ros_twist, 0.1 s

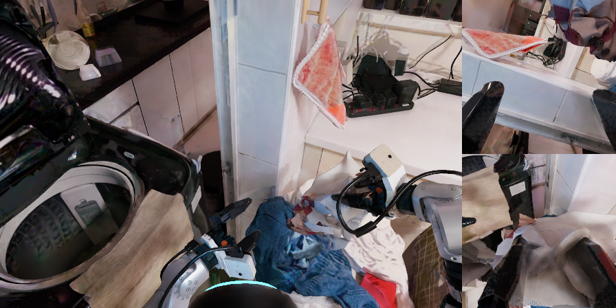R 344 -192 244, 62 56 -55, 66 -75 -2, 38. L 320 -8 185, 68 -73 -1, -26 -23 -94, 76. Camera -33 9 700, 73 3 -68, 1 -100 -4

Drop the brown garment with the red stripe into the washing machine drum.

right_twist: {linear: {x: 0.001, y: 0.008, z: 0.035}, angular: {x: 0.01, y: 0.03, z: 0.03}}
right_gripper: {position: 0.000}
left_twist: {linear: {x: -0.027, y: -0.027, z: 0.008}, angular: {x: 0.10, y: -0.10, z: -0.08}}
left_gripper: {position: 0.076}
